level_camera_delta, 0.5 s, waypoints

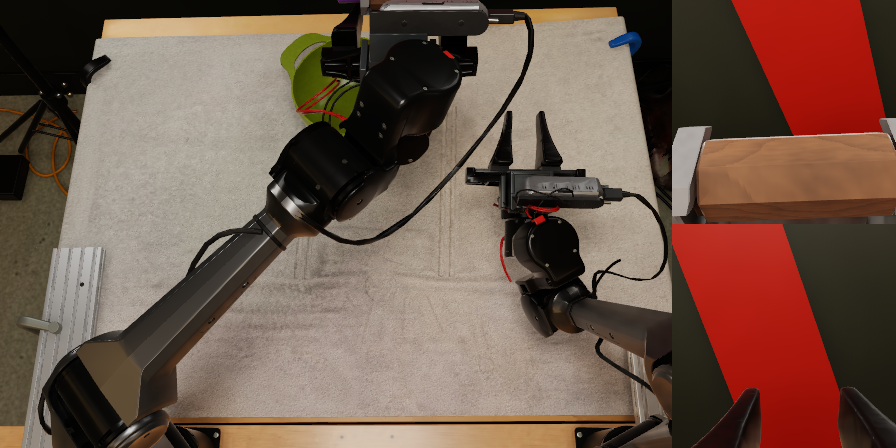R 190 734 425, 5 -27 96, 100 0 -5, 33. L 29 533 437, 6 22 97, 100 -2 -5, 74. Camera 968, -6 93 37, 100 7 0

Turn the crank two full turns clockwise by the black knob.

R575509484498498500501 L540511429497498498459
